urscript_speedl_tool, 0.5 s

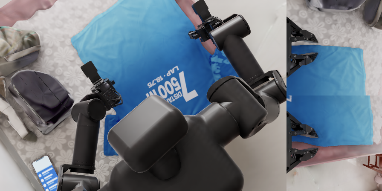R 227 1475 523, -20 93 32, 83 -1 55, 37. L -181 1476 283, -20 93 31, 83 -1 56, 36. Camera 1505, 0 99 16, 100 0 0

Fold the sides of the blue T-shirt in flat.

speedl(in_tool([-0.005, 0.001, 0.015, 0.00, 0.00, 0.00]), a=5) # right
rq_move(165) # right
speedl(in_tool([-0.006, 0.002, 0.015, -0.01, 0.00, -0.01]), a=5) # left
rq_move(165) # left
